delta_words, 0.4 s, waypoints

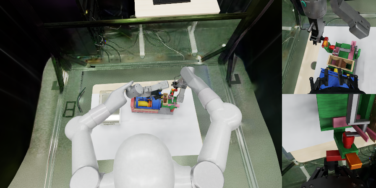R 234 1094 584, -12 97 22, -99 -14 9, 13. L 107 995 486, 64 71 30, 25 18 -95, 21. Camera 1229, -2 90 43, 100 2 0

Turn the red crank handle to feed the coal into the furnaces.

R left 2 down 6 tipaway 0 close 2 L right 0 tipaway 0 close 1
